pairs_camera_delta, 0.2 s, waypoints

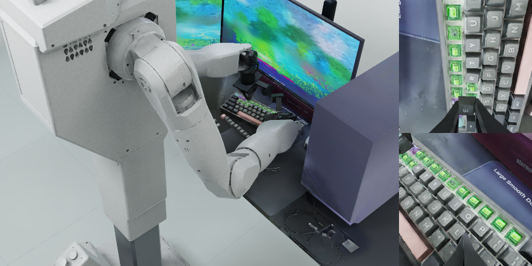R 278 -46 2223, -10 -10 99, 99 -8 9, 0. L 188 -141 2275, 10 63 77, -61 65 -45, 16. Base. Camera 1563, 0 -71 -70

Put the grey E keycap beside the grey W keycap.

R: position x=-2 y=+3 z=+0 rotation rx=-1.9 ry=+1.2 rz=+0.6 | L: position x=-16 y=+7 z=-16 rotation rx=+0.2 ry=+0.5 rz=+0.2 grip=-16 | base forward=+0 left=+0 turn_left=+0.0
